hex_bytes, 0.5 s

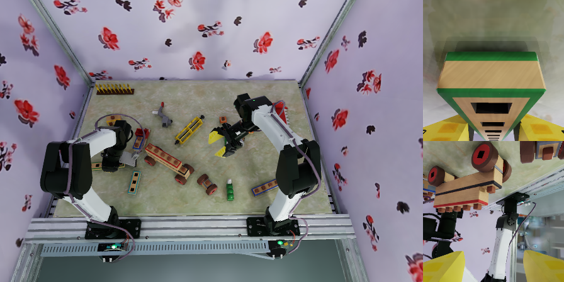R 28 725 373, -76 57 -31, 43 8 -90, 48. L -420 894 374, -49 87 -7, 11 -2 -99, 31. Camera 912, 2 88 48, 100 -2 0

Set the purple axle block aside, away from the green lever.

8008008008008008007C97F28077D77CE7FA8247CE
